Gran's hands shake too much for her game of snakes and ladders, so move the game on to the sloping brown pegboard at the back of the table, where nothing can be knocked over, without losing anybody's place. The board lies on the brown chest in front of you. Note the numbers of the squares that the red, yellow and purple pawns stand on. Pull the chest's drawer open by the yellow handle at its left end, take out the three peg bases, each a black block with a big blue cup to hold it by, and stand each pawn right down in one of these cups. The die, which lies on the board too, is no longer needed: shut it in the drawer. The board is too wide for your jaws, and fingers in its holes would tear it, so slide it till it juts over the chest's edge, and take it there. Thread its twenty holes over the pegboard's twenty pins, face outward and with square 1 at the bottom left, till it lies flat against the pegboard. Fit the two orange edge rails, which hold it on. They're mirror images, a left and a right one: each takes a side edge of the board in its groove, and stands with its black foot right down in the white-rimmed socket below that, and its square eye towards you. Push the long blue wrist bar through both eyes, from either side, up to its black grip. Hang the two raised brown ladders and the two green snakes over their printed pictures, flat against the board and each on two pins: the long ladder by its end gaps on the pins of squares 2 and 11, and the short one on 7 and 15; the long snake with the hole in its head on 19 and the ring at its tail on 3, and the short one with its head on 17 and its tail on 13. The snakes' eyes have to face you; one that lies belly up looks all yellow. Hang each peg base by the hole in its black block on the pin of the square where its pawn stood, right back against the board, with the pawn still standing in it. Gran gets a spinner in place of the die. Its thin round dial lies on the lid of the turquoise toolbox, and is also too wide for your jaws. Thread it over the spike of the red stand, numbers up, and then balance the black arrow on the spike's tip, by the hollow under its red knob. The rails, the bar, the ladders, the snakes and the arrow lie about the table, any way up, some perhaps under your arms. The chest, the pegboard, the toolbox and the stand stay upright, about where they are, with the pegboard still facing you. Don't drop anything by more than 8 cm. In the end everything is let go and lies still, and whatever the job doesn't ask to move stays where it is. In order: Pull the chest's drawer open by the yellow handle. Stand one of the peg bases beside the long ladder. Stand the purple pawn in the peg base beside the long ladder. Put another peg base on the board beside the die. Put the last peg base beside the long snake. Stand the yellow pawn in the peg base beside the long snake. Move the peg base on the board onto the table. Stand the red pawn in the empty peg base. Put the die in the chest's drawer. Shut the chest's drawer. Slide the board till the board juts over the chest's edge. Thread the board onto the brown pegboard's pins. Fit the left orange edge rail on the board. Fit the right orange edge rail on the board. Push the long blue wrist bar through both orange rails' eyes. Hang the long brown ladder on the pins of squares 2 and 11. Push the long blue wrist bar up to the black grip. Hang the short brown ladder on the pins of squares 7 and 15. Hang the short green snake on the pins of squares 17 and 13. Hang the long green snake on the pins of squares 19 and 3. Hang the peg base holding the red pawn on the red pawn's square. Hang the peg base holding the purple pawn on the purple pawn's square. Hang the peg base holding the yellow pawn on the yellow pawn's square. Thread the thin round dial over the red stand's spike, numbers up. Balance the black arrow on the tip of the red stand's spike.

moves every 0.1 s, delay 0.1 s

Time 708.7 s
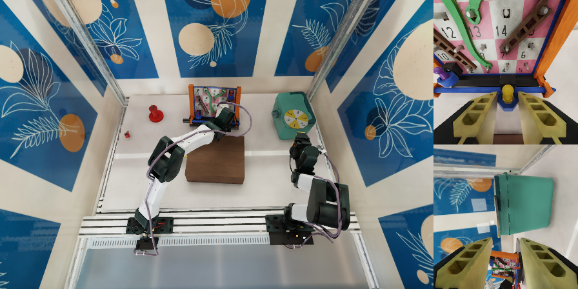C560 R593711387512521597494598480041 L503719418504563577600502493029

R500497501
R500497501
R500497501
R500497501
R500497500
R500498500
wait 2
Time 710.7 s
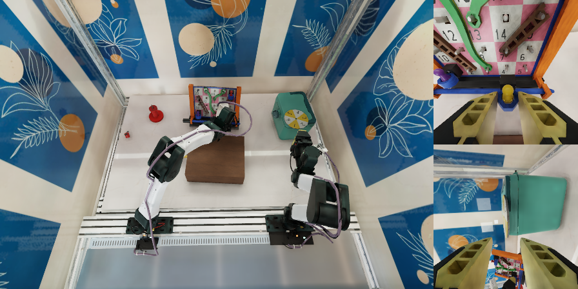C560 R593706387512514598496599487041 L503718418505563578600501493029

R500480501507500498500
R499483501505500499500
R499485501504500499500
R500486501504500499500
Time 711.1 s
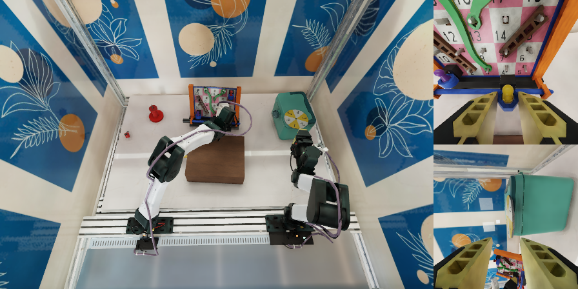C560 R593704388512511599496599490041 L503717418505563578600501493029

R500486500504500499500
R500487501504500499500 L499502499
R499487501504500499500 L499502499
R499487501504500499500
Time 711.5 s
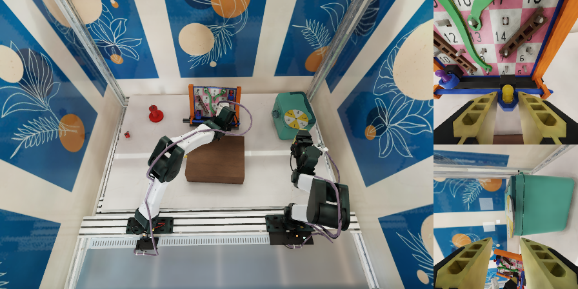C560 R593704388512511599496599490041 L503717418505563578600502493029

R500487500503500499500
R500487500503500499500
R500487500503500499500
R499489501
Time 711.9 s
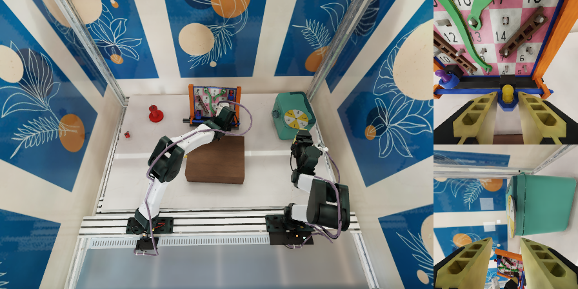C560 R593703388512510599497600491041 L503717418505563578600502493029

R500490501
R500490501
R499490501
R500490501
R500490501
R500490501
R500490501
R499490501
R500490501
R500491501
R500491501
R500486504506500498500 L499505503
R500480507510500498500 L498508506
R500482510511500497500 L499510508
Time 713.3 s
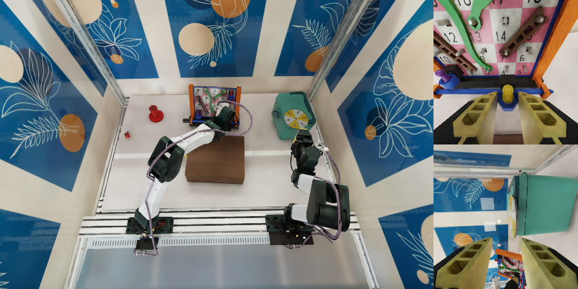C560 R593703388512509599497600491041 L503717418505563578600502493029

R501489512510500498500 L499512510499500499490
R502495512508500498500 L500513511
R502496512508500498500 L502513512
R501498512506500499500 L504508510
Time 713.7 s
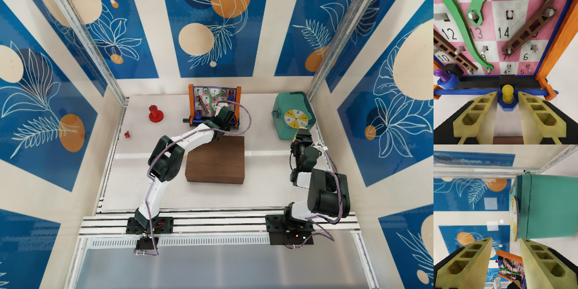C560 R593703390512504599498600497041 L502719419504564577600502493029

R501500512505500499500 L504503509
R501496510505500499500 L504501508
R500495510504500499500 L504501508
R500495510503500499500 L504501508
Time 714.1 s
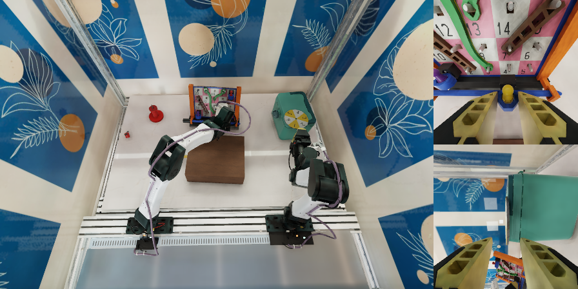C560 R594708392512503599498600497041 L502721420504565576600502493029

R500496510 L504502507
R500498511501500500500 L503502507
R500498513 L503503507
R500496512 L503503507
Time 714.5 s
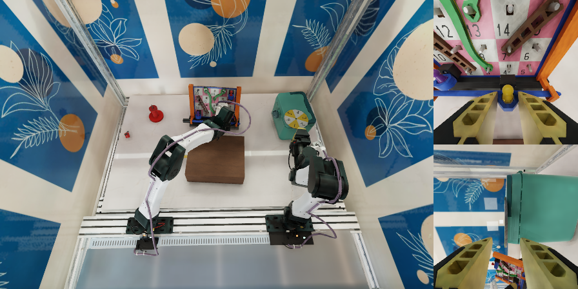C560 R594708393512503599498600497041 L502720420504565576600502493029

R499498513 L503503507
R499499513 L503503507
R499498513 L503503507
R500496511 L503502507
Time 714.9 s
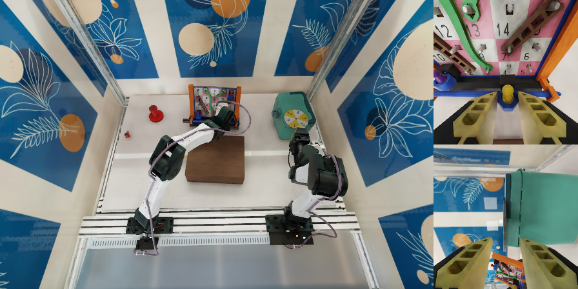C560 R594709396512504599498600497041 L502721420504565576600502493029

R499494508 L502500505
R499495507 L502498503
R499495506 L502497502
R499495506 L502497502
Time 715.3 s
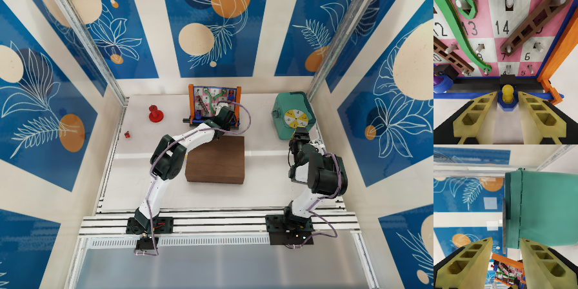C560 R594709396512503599498600497041 L502722421505565576600501493029

R499495506 L502497502
R499495506 L502497502
R499495506 L502498502
R499496505 L502498502
R500498503 L502498502
R502500501 L502498502
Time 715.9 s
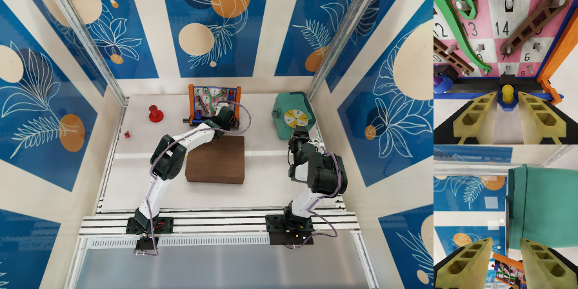C560 R594708398511502599498600498041 L503721421505564576600501493029

R502500501 L502498502
R502500501 L501498501
R502500501
R502500501
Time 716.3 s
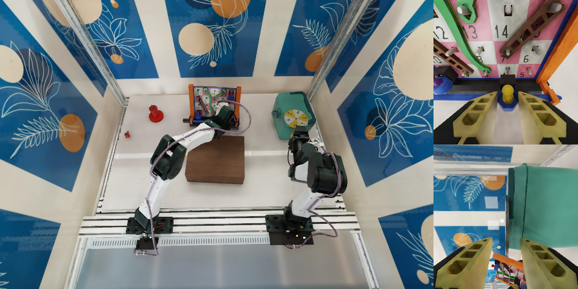C560 R593708398511502599498600498041 L503721421505564577600501493029

R502500501
R502499501
R502499501
R502500500
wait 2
R502500500499501500460 L500501501
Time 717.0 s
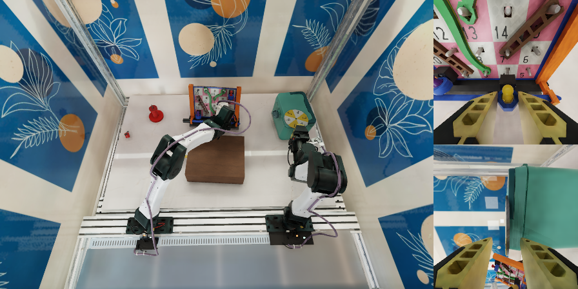C560 R594708398511502599498600499041 L503721422505564577600501493029

R502500500499501500460 L500502502
R501500500499501500483 L500502503
L500503504
L500502505
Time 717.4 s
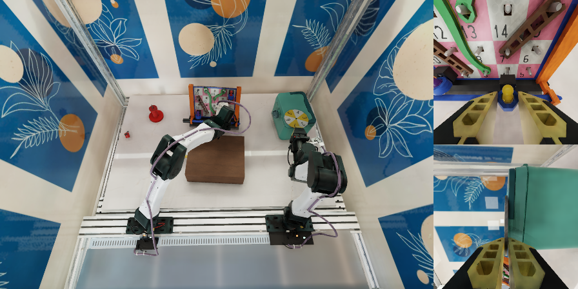C560 R594708398511502599498600499004 L503721422505564577600501493029

L501501506
L501500506
L501500505
L501500505
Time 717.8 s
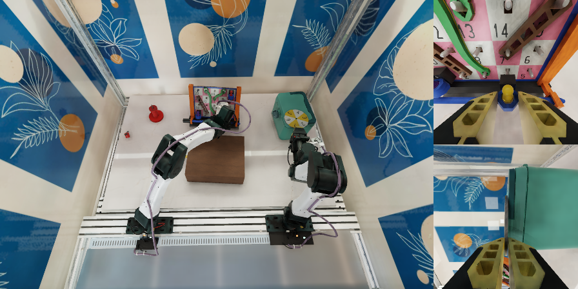C560 R594708398512502599498600499004 L503722423505564577600501493029

L501500505
L501500504
L500501502
hold
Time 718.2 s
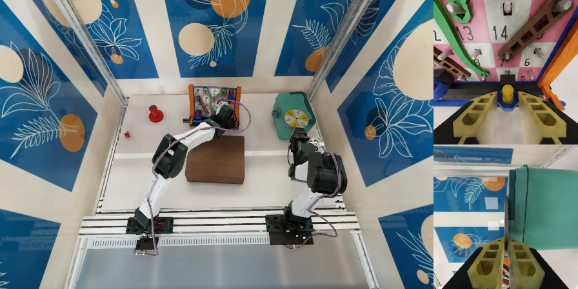C560 R594708398512502599498600498004 L503722424505564577600501493029

hold
hold
hold
hold
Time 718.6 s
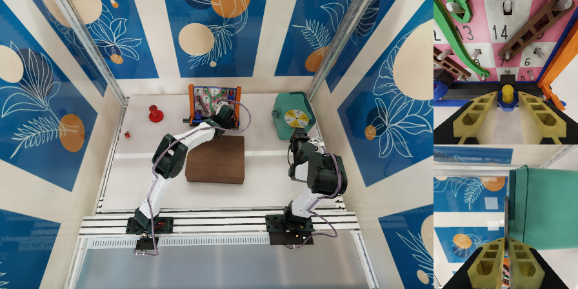C560 R594708398512502599498600498004 L503722424505564577600501493029

hold
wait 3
L499501502
L499501504
L500502505
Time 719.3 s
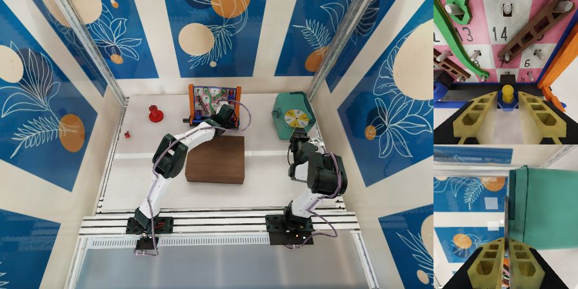C560 R594708398512502599498600498004 L503722425505563577600500493029

L500502504
L500502503
L500502503
L500502504
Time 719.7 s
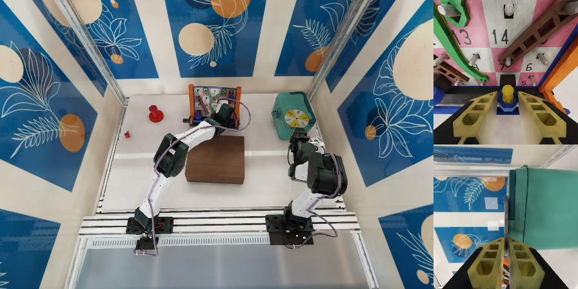C560 R594708398512502599498600498004 L503723427505563577600500493029

L500502504
L500501502
hold
hold
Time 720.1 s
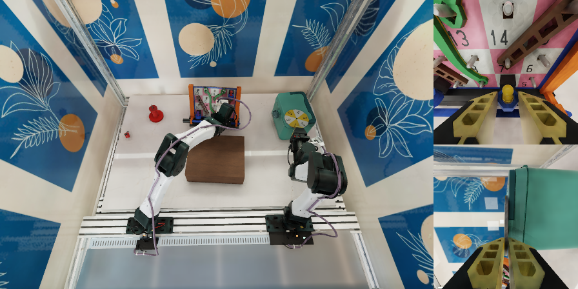C560 R594708398512502599498600498004 L503723427505564577600501493029

hold
L500501502
L500501502
hold
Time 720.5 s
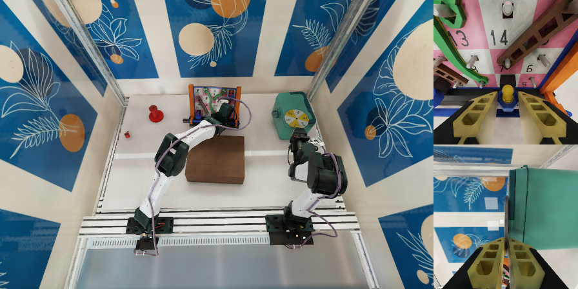C560 R594708398512502599498600498004 L504723427505564577600501493029

hold
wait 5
L500501501500500500517
L500501501501500500517
L500501501501500500515
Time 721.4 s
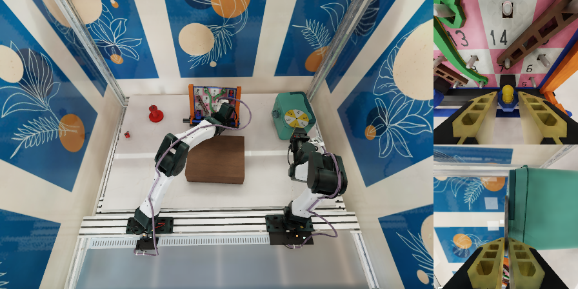C560 R594708398512502599498600498004 L504723428505564577600501493036

L499499498
L501498496
L502499495
R501494502502500500496 L501497492
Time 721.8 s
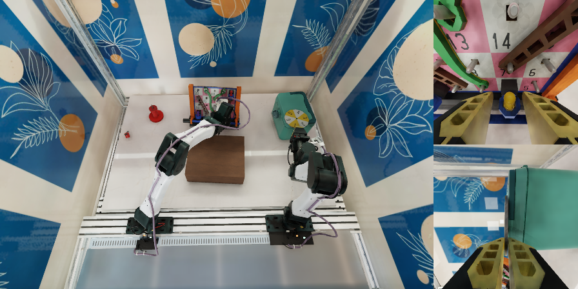C560 R594708398512502599498600498004 L503724429505563577600500493044

R501487503504500499496 L501494490
R501480505506500499496 L501491488
R501474507508500499496 L501489487
R501474507508500499496 L501489487
R499469507509499498496 L501485482
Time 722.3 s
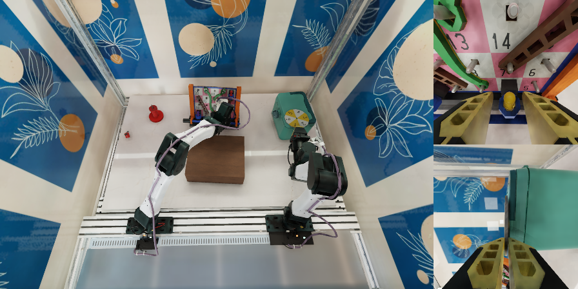C560 R594707398512503599498600498004 L503724429505563578600500493044

R496465507509499498496 L500480478500500500500
R496468506508499499496 L499479477
R497474506507499499496 L498475477
R499481504506499499496 L500470479
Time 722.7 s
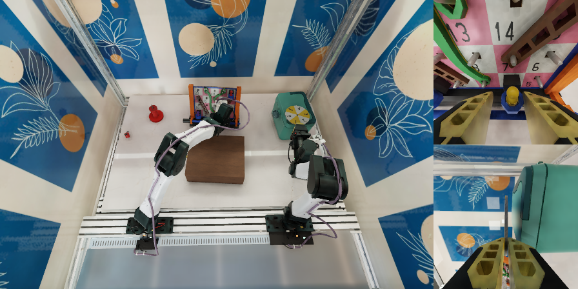C560 R593702400512499599499600501004 L502725428505564577600501493044

R500485504505499499496 L501470478
R500483504506500499496 L501473479
R500482504506499499496 L500477481
R500482504507499499496 L499480482
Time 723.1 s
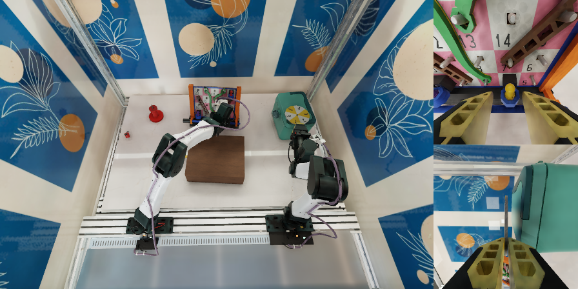C560 R593702400512500599499600500004 L503721426506563577600501492044

R499481504507499499496 L498482483
R499481504507499499496 L498482483
R499481504507499499496 L498482483
R500480504507499499496 L498482483
R500481504507499499496 L498482483
R499481504507499499496 L498481484
R499480504507499499496 L498481484
R500480504507499499496 L498481484
R500480504507499499496 L498481484
R499480504507499499496 L498481484
R499480504508499499496 L499481486
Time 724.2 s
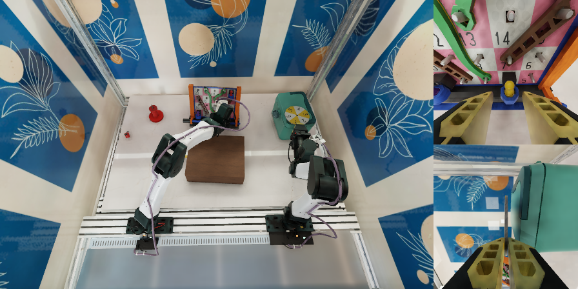C560 R593703400512501599498600499004 L503721425506564577600501491044

R500479504508499499496 L498484491
R499479504508499499496 L496492496
R499479504508499499496 L494500497
R499479504508499499496 L494503497
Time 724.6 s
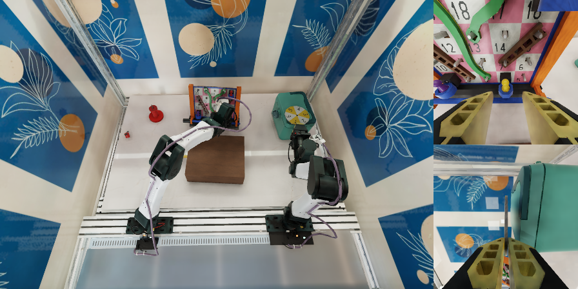C560 R593703400512501599498600499004 L504716422507562578600499492044

R500479504508499499496 L494503498
R500479504508499499496 L494502498
R499481503507499499496 L495502498
R499482502507499499496 L495502498
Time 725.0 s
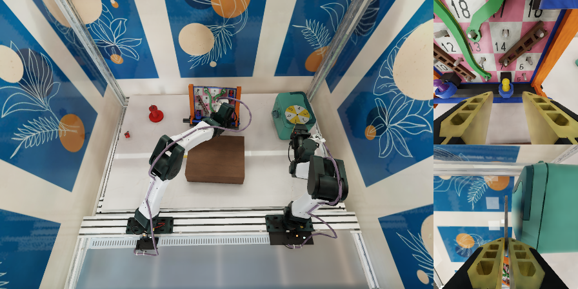C560 R593702400512501599499600500004 L504716422507562578600499492044

R499482502507499499496 L495502498
R499482502507499499496 L495502498
R499482502507499499496 L495502498
R499483502507499499496 L495501498
R499483502507499499496 L496500499
R499486502506500499496 L498498500
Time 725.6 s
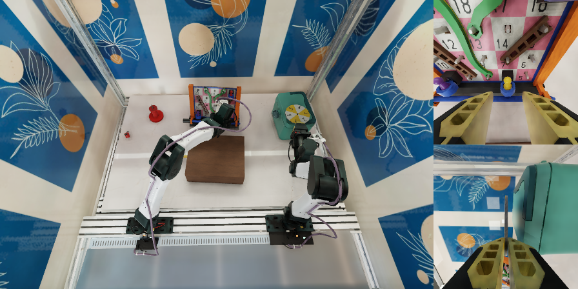C560 R593701400512499599499600501004 L503717422506563577600500493044

R499489501504500499496 L498497500
R499490501504499499496 L499497500
R500491501503500499496 L499497501
R499491501504500499496 L499497501
R499491501503500499496 L499497501
R499491501503500499496 L499497501
R500492501503500499496 L499497501
R500492501503500500496 L499497501
R500492500503500500496 L499497500
R500492500503500499496 L500497500
R500492500503500499496 L500497500
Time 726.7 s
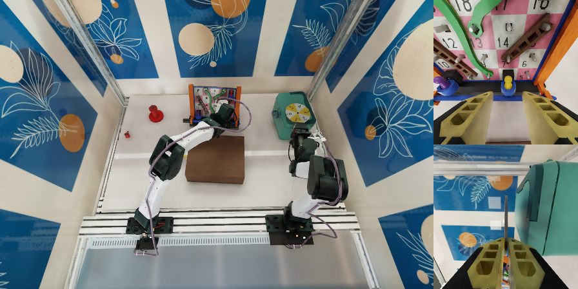C560 R593700400511497599499600503004 L503717422505563577600501493044

R500492500503500500496
R500492500503500500496
R500492500503500499496
R500492500503500500496 L497486493501499497500
R500492500503500500496 L495473487503499493500
R500492500503500499496 L494461481504499491500
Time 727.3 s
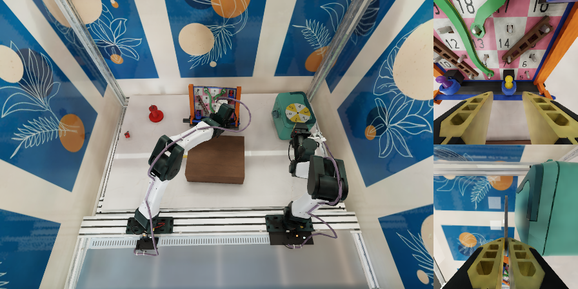C560 R593700400511497599499600503004 L502715421505563577600500493044

R500492500503500499496 L498467488504499492500
R500492500503500500496 L500470487504499487500
R500492500503500500496 L499477482502498483500
R500492500503500499496 L501487484501499485500
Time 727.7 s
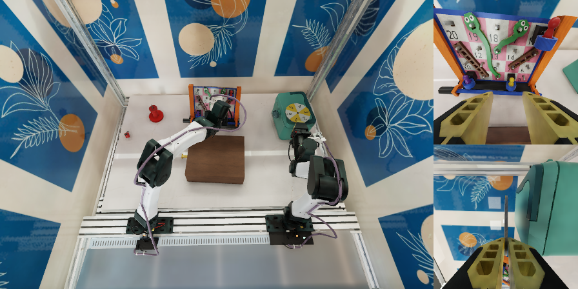C560 R593700400511497599499600503004 L497703415508559580600492497044

R500492500503500499496 L504479486503500479500
R500492500503500500496 L506475487505500475500
R500492500503500500496 L504478484504500472500
R500492500503500499496 L504476486505500469500
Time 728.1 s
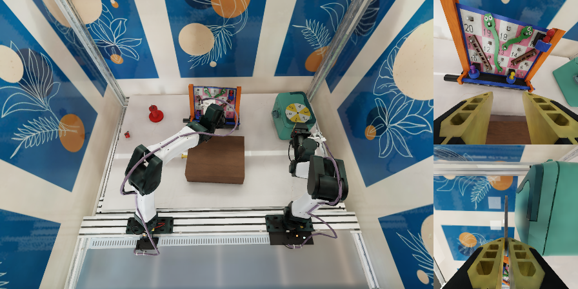C560 R593700400511497599499600503004 L494699409512558581598479500044

R500492500503500499496 L506477487505500468500
R500492500503500500496 L505479488504500468500
R485488502503496500496 L505482491504501471496
R470483503502492500496 L505483494504502473500
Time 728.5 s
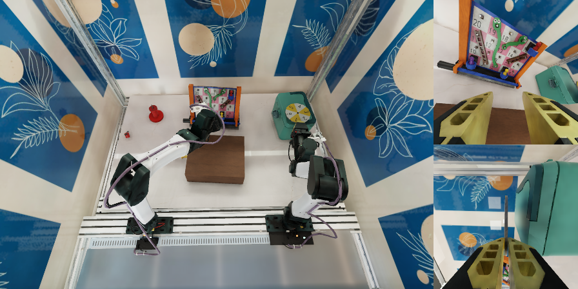C560 R593700401511497599499600503004 L492694401524551583588453503044

R459480503501489500496 L506485495504502475500
R469486503499491500496 L507487498504503481500
R470496502497492500496 L507487497504503481500
R466504502495491500496 L506486496503503481500
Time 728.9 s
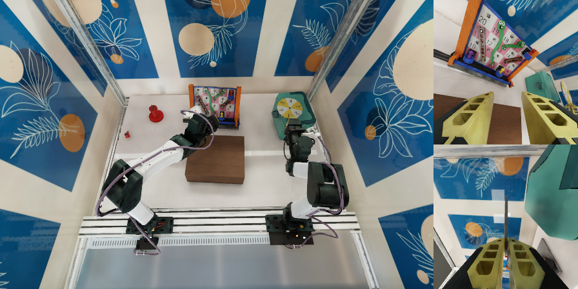C560 R582692401501492600499600508004 L490692398531545584578437505041

R457505501494488500496 L504487494503503479500
R468501501496491500496 L505487497503503483500
R469498500497491500496 L506487496504504482500
R465499498497490500496 L506488495504504482500
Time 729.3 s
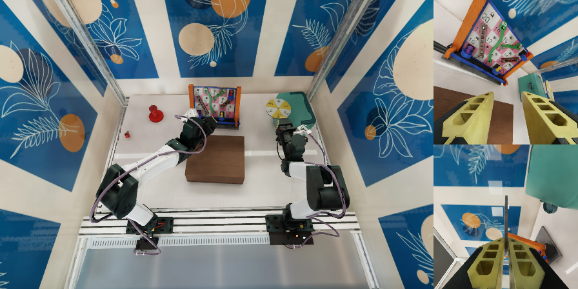C560 R570692401490495599498600504004 L489691395536540584568427506041

R457500497497488500496 L504489492503505480500
R467500497497490500496 L505487495504504483500
R468500497497491499496 L505485495504505482500
R465500495497490499496 L505486493504505482500
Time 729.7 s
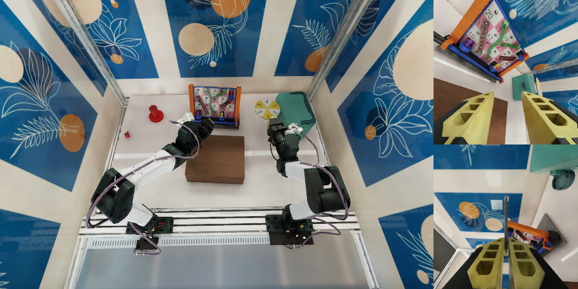C560 R558692400479497598498600503004 L487691392541535584557418506041

R456500493498487499496 L503488490504506480500
R467500495498490499496 L505487493504505484500
R468501494498490499496 L505486493504506483500
R464502492498489499496 L505485492504506482500
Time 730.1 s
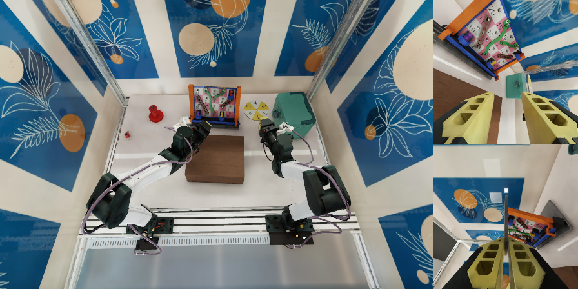C560 R547691398469498595498600502004 L486691388545530584547412507041

R455502489498486499496 L503487489504507480500
R465502492498489499496 L505487492504506484500
R466504492498489499496 L505485492504507483500
R463507490497488498496 L505484490505507482500
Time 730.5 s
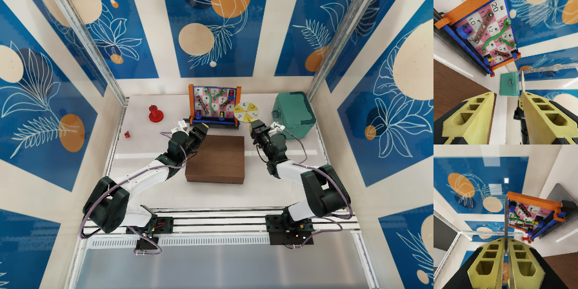C560 R535690395458497591498600502004 L484690385550524583533406507041

R454509487497486498496 L502486487505507481500
R464510491496488498496 L504486490505507484500
R464514492496488497496 L503484488505508481500
R465517492495489497496 L503483486505509479500
